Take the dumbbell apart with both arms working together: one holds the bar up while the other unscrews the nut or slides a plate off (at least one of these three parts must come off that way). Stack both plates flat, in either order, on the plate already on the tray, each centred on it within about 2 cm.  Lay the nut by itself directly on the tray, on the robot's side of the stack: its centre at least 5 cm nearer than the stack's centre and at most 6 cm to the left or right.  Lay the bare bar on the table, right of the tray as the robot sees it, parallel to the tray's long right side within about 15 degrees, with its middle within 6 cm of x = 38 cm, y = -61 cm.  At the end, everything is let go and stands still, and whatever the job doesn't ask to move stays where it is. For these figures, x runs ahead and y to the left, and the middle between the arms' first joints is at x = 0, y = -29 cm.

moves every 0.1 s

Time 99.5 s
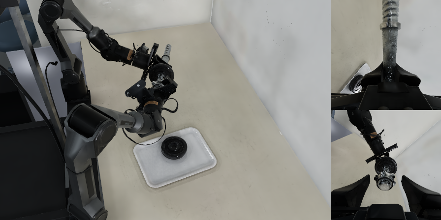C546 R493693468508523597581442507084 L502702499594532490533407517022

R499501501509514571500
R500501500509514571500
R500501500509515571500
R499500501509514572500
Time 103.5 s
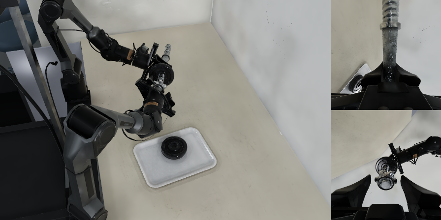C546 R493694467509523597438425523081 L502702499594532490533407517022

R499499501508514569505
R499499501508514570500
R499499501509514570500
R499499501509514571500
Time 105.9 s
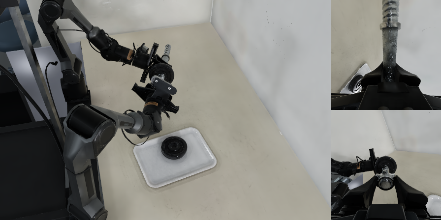C546 R493693467508523597591538483046 L502702499594532490533407518022

R498500499492485430500
R498500499492484429500
R498500499492484429500
R498500499492484430500
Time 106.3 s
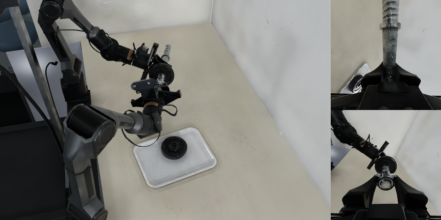C546 R493693467509523597592460501046 L502702499594532490533407518022

R498499499492484429500
R498500499492484429500
R498500499492484429500
R498500499492484429500
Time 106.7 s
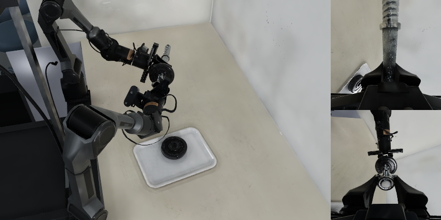C546 R493693466509523597534408518046 L502702499594532490533407519022

R498500500492484429500
R498501500492484429500
R498501500492485430500
R498500500492485430500
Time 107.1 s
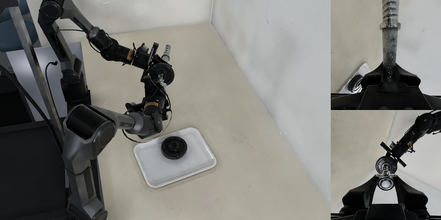C546 R493693466509522597455414524046 L502702499594532490533407518022

R498500499491485430500
R499501499497495475539
R499500500502504521539
R499500500506511555525
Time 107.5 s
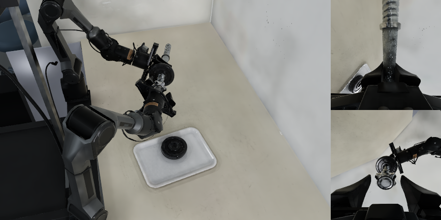C546 R493694466509522597429433522079 L502702499594532490533407517022

R499500500508514568505
R499500500508514571500
R499500500508514571500
R498500500509514572500
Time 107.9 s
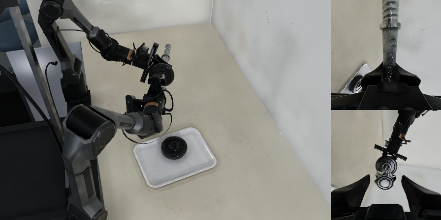C546 R493693466509523597509403522083 L502702499594532490533407517022

R498500500509514572500
R498500500509514572500
R498500500509514572500
R498501500509514572500
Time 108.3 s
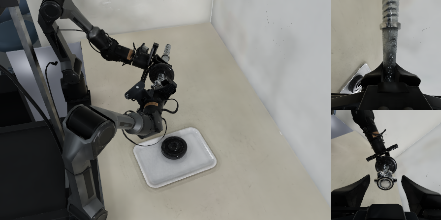C546 R493693466509523597571431510083 L502702499594532490533407517022

R498501500509515573500
R499501500509515573500
R499501500509515573500
R498501500509515572500
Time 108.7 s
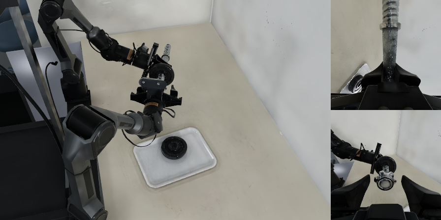C546 R494693466508523597599513488083 L502702499594532490533407518022

R498501500509514572500
R498501499509514572500
R498501499509515572500
R498501499508515572485
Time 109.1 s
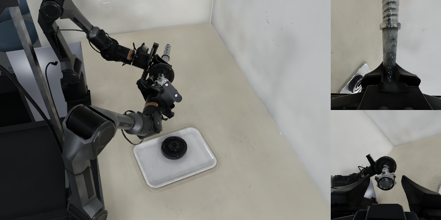C546 R494693466508523597564574477083 L502702499594532490533407518022

R498500500508514571485
R499500500506510548493
R499501500503505525500
R499500500501502508500
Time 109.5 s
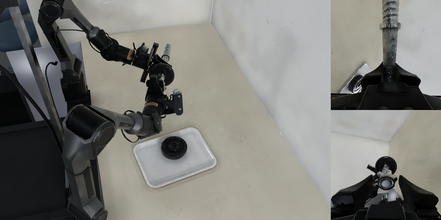C546 R494693466508522597508597477069 L502702499594532490533407518022

hold
hold
hold
hold
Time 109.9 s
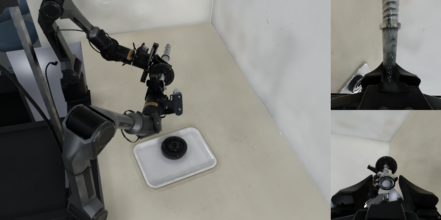C546 R494693466508522597506597478069 L502702499594532490533407518022

hold
R500501499497495478471
R500501499494491455471
R500501499492487437485
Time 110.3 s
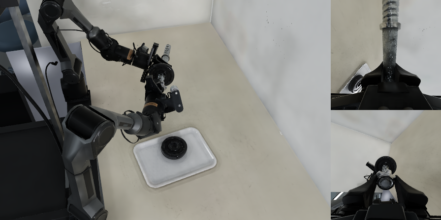C546 R494693466508523597533591476046 L502702499594532490533407518022

R500499499492485430495
R500499499492485429495
R499499499492484428494
R498499499492484428504
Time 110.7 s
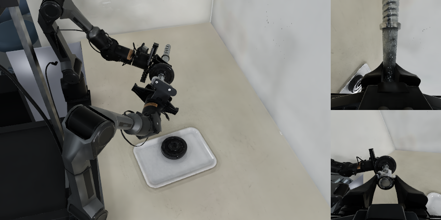C546 R493693466509523597590539482046 L502702499594532490533407518022

R498499500492484428500
R498499500492484428500
R498499500492483428500
R498499500492483428500
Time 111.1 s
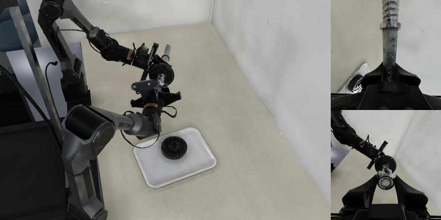C546 R493693465510523597593463499046 L502702499594532490533407518022

R498499500492483429500
R498500500492483428500
R498500501492483428500
R498500501492483428500
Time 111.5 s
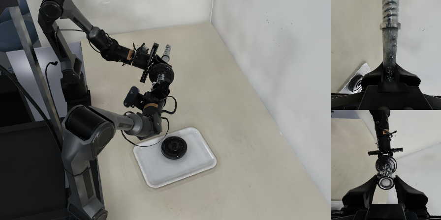C546 R493693465510523597546413516046 L502702499594532490533407518022

R497499501492483429500
R497499501492484429500
R498500501492484429500
R499500500492484429500
